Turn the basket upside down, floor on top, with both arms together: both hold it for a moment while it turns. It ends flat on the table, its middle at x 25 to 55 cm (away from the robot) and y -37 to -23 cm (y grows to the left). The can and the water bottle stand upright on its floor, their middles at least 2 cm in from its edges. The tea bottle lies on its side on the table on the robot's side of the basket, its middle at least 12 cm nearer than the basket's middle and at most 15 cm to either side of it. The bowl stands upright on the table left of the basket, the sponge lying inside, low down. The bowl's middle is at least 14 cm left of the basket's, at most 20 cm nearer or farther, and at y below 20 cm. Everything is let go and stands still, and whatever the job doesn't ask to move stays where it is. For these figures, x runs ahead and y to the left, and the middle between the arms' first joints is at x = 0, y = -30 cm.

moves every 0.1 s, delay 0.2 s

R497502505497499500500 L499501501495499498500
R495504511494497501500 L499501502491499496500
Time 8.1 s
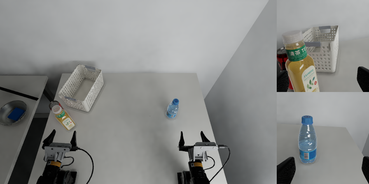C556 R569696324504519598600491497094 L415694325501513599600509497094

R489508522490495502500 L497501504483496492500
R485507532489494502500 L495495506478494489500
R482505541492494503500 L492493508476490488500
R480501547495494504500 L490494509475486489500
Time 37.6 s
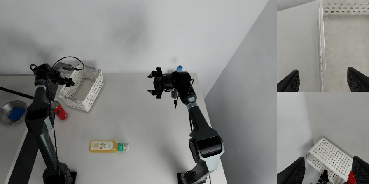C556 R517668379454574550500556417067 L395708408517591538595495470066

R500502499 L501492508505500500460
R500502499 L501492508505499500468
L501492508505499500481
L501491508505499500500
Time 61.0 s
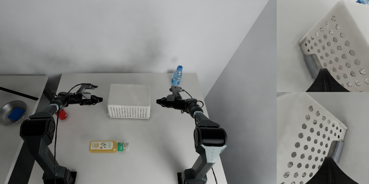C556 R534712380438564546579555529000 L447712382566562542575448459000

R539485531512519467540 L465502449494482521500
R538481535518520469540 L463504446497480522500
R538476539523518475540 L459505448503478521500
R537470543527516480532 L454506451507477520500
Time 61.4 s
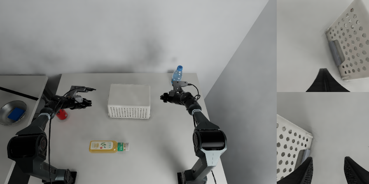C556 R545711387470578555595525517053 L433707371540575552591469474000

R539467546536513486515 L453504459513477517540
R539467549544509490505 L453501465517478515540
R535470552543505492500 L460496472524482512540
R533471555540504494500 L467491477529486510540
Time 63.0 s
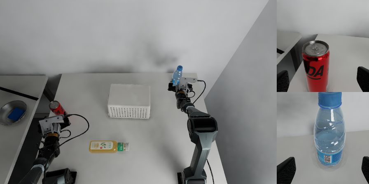C556 R568711414505544590600502493093 L395699349473531591596499529094

R498466510514497495500 L498508504
R498466510514496495500 L499509504
R498466510514496495500 L499509504
R498466510514496496500 L498508504
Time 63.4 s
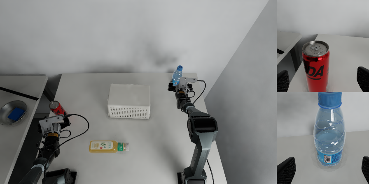C556 R568711414505544590600501493093 L395699349473531591596499529094

R498466510514496495500 L498508503
R498466510514497495500 L498508503
R498466510514497495500 L498508503
R498466510514496495500 L499508504
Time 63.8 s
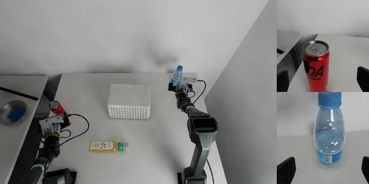C556 R568711414505544590600502493093 L395699349473531591596499528094

R497466510514496495500 L499508504
R497466510514496496500 L498508503
R497466510514496495500 L498508503
R497466510514496495500 L498508503
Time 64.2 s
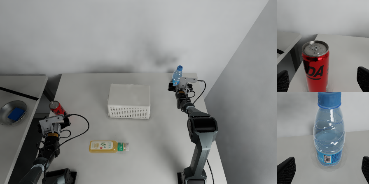C556 R568711414505544590600502493093 L395699349473531591596499528094

R498466510514496495500 L498508503
R498466510514496495500 L498508503
R497466510514496495500 L498508503
R498466510514497495500 L499508503
R498466510514496495500 L498508503
R497466510514496495500 L498508503
R498466510514497495500 L498508503
R498466510514496495500 L494514511497500501500
R497466510514496495500 L490519518496499501500
R497466510514497496500 L483525530495499500500
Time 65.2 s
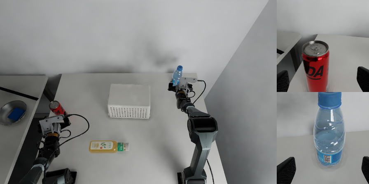C556 R568711414505544590600501493093 L395699349473532591596499528094

R498466510514497495500 L479527537496499500500
R497466510514496495500 L481524539
R497466510514496495500 L485521538499500501500
R497466510514496495500 L487517536
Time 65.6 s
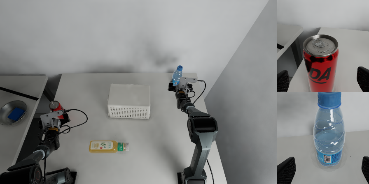C556 R568711414505544590600501493093 L390706357472538588595499531094

R497466510514496495500 L488515535
R497466510514496495500 L490513531
R497466510514496495500 L490511527
R497466510514496495500 L493508517
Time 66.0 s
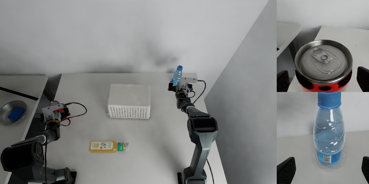C556 R568711414506544590600501493093 L387711368472540587595500531094

R498468509513497496500 L496505509502501502500
R499473507511498498500 L498503504502501502460
R500479505509499499500 L499502504503501502460
R500482504507500500500 L499502503502501502460
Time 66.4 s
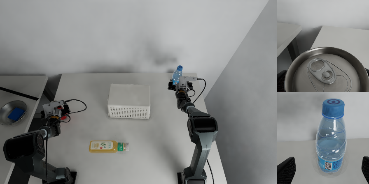C556 R568708416504539592600499496093 L385713373471540587595500532086

R500483503507500500500 L499502503502501501460
R500483503507500499500 L499503503502501501460
R500483503506500500500 L499503503502501501460
R500484503506500499500 L499503503502501501460
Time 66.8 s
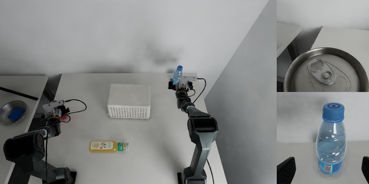C556 R568707416504538592600498496093 L385713373471540587595500531058

R500484503506500500500 L499484506505501502490
R500484503506500500500 L498465508508502503490
R500484503506500500500 L509448505508504503490
R500484503506500500500 L520434503509506503490
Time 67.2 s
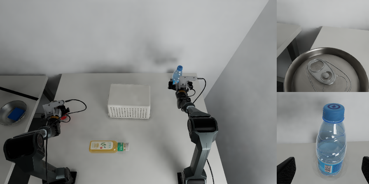C556 R568707416504538592600498496093 L385713373472540587595499531058

R500484503506500500500 L540432500508511503490
R500484503506500500500 L557437497506516502490
R500485503506500500500 L567443499505519501490
R500486502506500500500 L570445503505519501490
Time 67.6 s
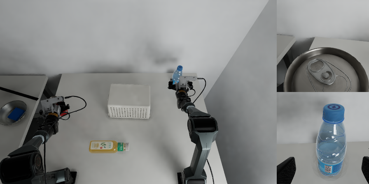C556 R568707416504538592600498496093 L393697371479537590597499524058

R500489501504500500500 L572446508506520500490
R500491501503500500500 L573447510507521500490
R500492501 L573447514509521500490
R500493501 L572448517512520499490
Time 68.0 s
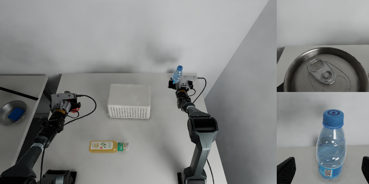C556 R568705417504535593600498496093 L417682370501538593600497500058

R500493501 L572449521508518500490
R500493500 L572452525503517501490
R500493500 L573458527502516501490
R500493500 L574462527504515500490
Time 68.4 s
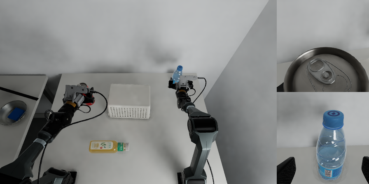C556 R568705417504535594600498496093 L442669374524533591597496476058

R500494500 L573467529506513500490
R500494500 L571469532507512500490
R500495501 L559481529508510499490
R500496501 L547491524508508498490
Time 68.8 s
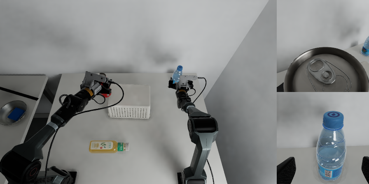C556 R568704417504535594600498496093 L466662382539537584591497459058

R500495500 L528499515508505498490
R500495500 L516498510509502497490
R500496501 L508486506510501496490
R500496501 L506478504510501495490
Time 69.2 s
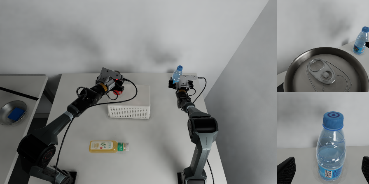C556 R568704417504535594600498496093 L479668388544540580588498453058

R500496500 L505474502510501496490
R500496500 L505473502511501496490
R500496501 L505473502510501496490
R500496501 L505473501510501496490
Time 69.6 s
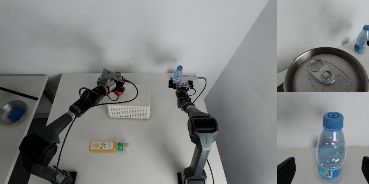C556 R568704417504535594600498496093 L479670389544540581588498453058

R500496500 L505474501510501496490
R500496500 L506474501510502497490
R500496501 L506474501510502497490
R500496501 L506473501510502496490
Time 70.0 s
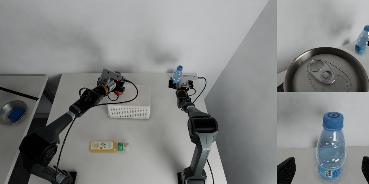C556 R568704417504535594600498496093 L479670389543539581589498454058

R500496500 L506473500509502496490
R500496500 L506474500509502496490
R500496501 L506474500509502497490
R500496501 L506474501510502497490
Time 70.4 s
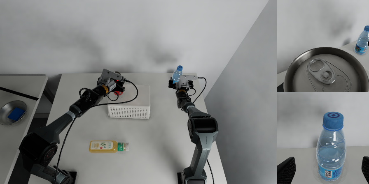C556 R568704417504535594600498496093 L479670389543539581589498454058

R500496500 L506474501510502497490
R500496500 L506474500509502496490
R500496501 L506474500509502496490
R500496501 L507474500509502496490
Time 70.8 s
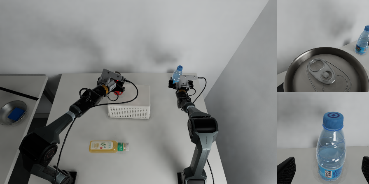C556 R568704417504535594600498496093 L479670389543539581589498454058

R500496500 L507474500509503497490
R500496500 L507474500509503497490
R500496501 L507474500509503497490
R500496501 L507474500509503496490
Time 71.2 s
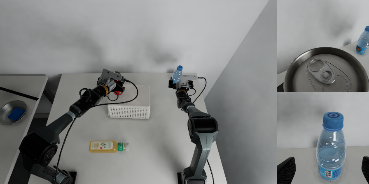C556 R568704417504535594600498496093 L479670389543539582589498454058

R500496500 L506474500509503497490
R500496500 L506474500509503496490
R500496501 L506474500509502496490
R500496501 L506474500509502496490
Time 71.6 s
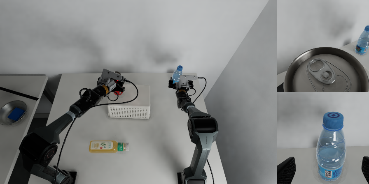C556 R568704417504535594600498496093 L479670389543539581589498454058

R500496500 L506474500509502496490
R500496500 L506474500509502496490
R503505510500500500500 L506480501509502497490
R506514520498501501500 L507486501509502497490
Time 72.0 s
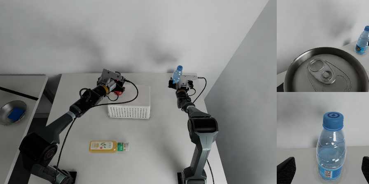C556 R568704417504535594600498496093 L479670389543539581589498454058

R508522531496501501500 L507490501509503497490
R509533536494502501500 L507493501509503497490
R506530537495501501500 L506493502509503497490
R504524537497500501500 L505491502509503498490
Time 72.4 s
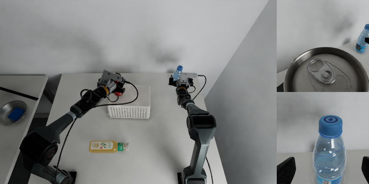C556 R570707424505535594600499495093 L479673389543539581588498453058

R502516533 L504489503509502497490
R502510529 L503488503508502496490
R501505517 L502488503507501496490
R501501508 L502488503506501497490
